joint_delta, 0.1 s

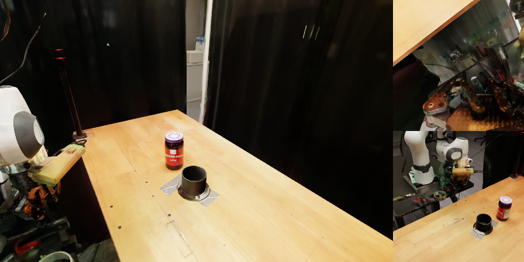R joints 53 11 -18 -170 -57 180 -58, 182 198 8, 2 -5 -100, -51 -86 3, 35. Camera 307 -314 472, 50 73 -47, 84 -54 5

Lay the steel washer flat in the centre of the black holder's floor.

R587503407478421548583499
